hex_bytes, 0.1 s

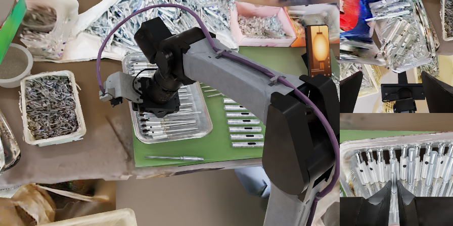R 92 660 351, -22 98 -3, -15 -1 99, 9. L -369 407 247, -4 89 45, 100 0 8, 87. Camera 703, 16 87 47, 98 -18 0

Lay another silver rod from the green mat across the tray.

803801805800800800FFF800800800800800800000
